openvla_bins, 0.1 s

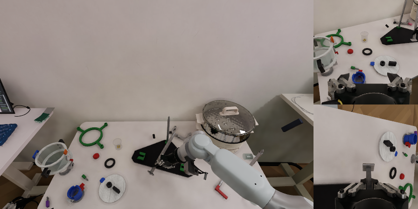R -13 319 756, -65 51 56, -76 -52 -40, 12. L -409 356 531, 32 4 95, 91 26 -32, 90. Camera 833, -1 -76 -65

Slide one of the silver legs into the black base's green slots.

123 126 131 138 122 120 0 128 128 128 128 128 128 255
